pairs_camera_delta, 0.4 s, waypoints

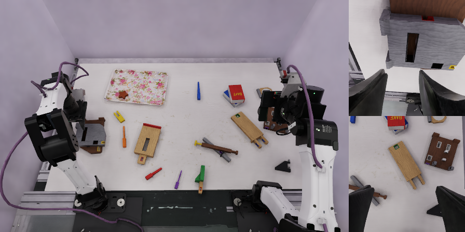R 338 -21 790, -1 -37 93, 100 -1 0, 86. L -409 44 981, -5 47 88, 100 -4 8, 47. Camera 952, 0 -53 -85

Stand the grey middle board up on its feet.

R: position x=+0 y=+0 z=+0 | L: position x=-9 y=+14 z=+10 rotation rx=-1.7 ry=+3.0 rz=+2.9 grip=+1
